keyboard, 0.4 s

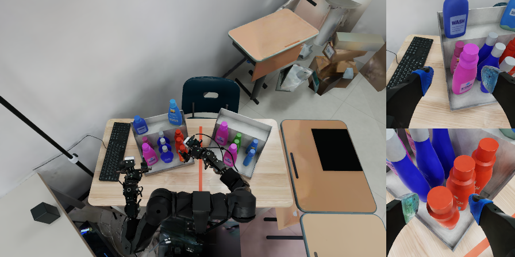R -76 1161 558, -70 50 52, 59 0 80, 59. L -304 1042 446, -10 35 93, 99 1 10, 60. Camera 1345, -1 86 51, 100 2 0

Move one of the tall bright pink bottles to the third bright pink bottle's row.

R> d29 r27 s18 e1 L> d20 f23 w24 k3 q5
